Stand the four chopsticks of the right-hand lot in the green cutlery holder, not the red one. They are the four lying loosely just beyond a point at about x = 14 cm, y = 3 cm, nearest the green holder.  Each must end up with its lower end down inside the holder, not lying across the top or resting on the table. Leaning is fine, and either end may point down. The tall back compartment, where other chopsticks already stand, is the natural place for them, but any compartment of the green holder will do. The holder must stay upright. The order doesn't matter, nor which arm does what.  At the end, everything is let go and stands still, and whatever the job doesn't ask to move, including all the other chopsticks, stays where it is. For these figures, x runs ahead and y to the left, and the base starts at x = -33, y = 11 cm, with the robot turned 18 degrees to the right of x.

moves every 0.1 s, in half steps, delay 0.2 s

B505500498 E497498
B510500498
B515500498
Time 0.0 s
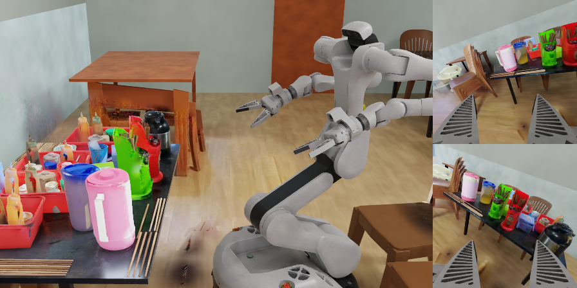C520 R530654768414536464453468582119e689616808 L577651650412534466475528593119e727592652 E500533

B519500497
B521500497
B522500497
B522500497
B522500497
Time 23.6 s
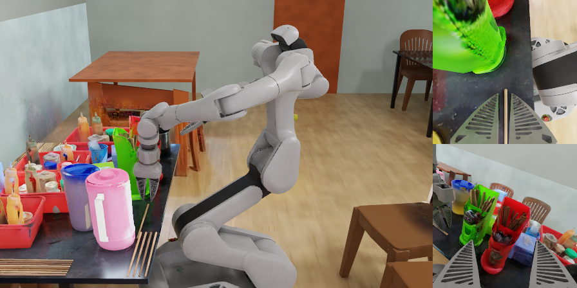C520 R454654743411536473461468586119e616616767 L433704666491597522600510499021e508582613 E500533

hold
hold
hold
L498514506
L497528512499502498500
L501532511
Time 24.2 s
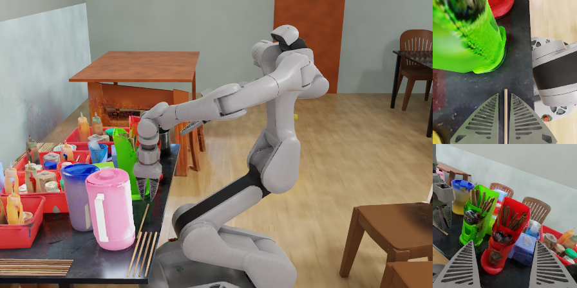C520 R454654743411536473461468586119e616616767 L432704667491597523600510499021e507582613 E500533

L502526507
L502520501
L501514498
L501512498500500500492
L501510498499500502492
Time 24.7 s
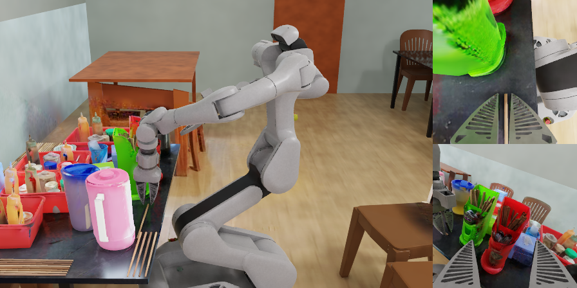C520 R454654743411536473461468586119e616616767 L432710669492597522600508498021e506585617 E500533

L501508498499500502492
L503508497
L502506494498500499491
L502506494498500499494
L502504494498500499495
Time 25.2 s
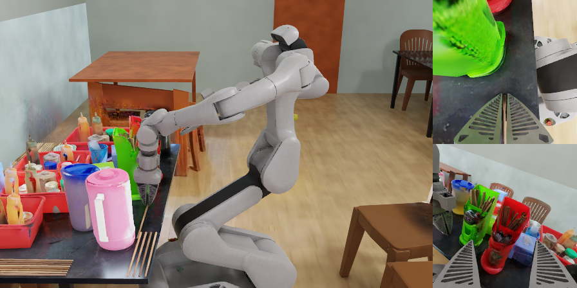C520 R454654743411536473461468586119e616616767 L432711669491597523600509497005e506585617 E500533

L502504494498500499495
L502504494500500500495
L502504494
L502504494
L501504496
L501504496
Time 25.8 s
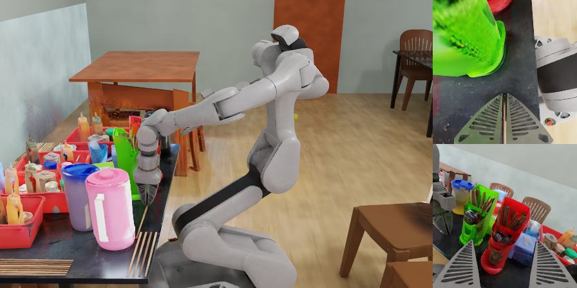C520 R454654743411536473461468586119e616616767 L432711669491597523599510497005e506585617 E500533

L501504496
L501504496
L501504496
L502504494
L502504494
L503504497
L503496497
L501490496
L501482496
L503478497
L506452502506494502495
L505426506511490505495
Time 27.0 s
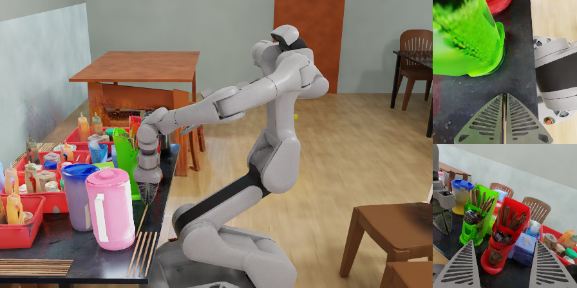C520 R454654743411536473461468586119e616616767 L432709669491597522599510497005e507584615 E500533

L500392506519486514495
L503370511527480521495
L503356509534474525495
L506352508538472526495
L506354508540470526495
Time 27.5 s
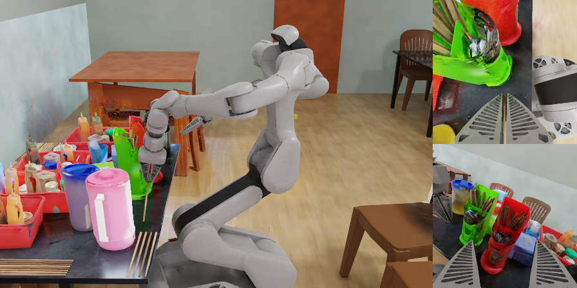C520 R454654743411536473461468586119e616616767 L433679675474588540596522514005e522577597 E500533

L503356509540470526495
L500358513540470526495
L496356522542470527495
L493356525542472527495
L490354526541472529495
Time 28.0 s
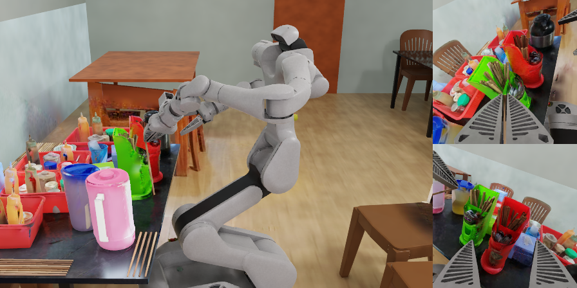C520 R454654743411536473461468586119e616616767 L432639680441557558580533550005e547575582 E500533

L490350528541470529495
L493350531543472530495
L485356535541474529495
L480364540540474526495
L460392551537480523495
